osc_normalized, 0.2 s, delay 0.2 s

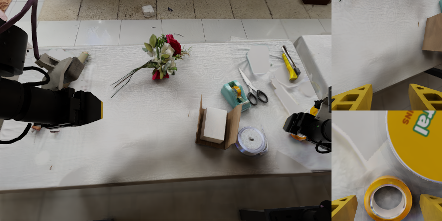R 241 -369 20, 30 -18 -94, -51 -86 0, 67. L 247 214 193, 22 -49 -84, -11 -87 48, 38. Camera 71 76 556, 44 -5 -90, -6 -100 3

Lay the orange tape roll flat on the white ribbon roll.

[-0.002, -0.001, 0.000, 0.000, 0.000, 0.000, -0.43, 0.000, 0.000, 0.000, 0.000, 0.000, 0.000, 0.17]
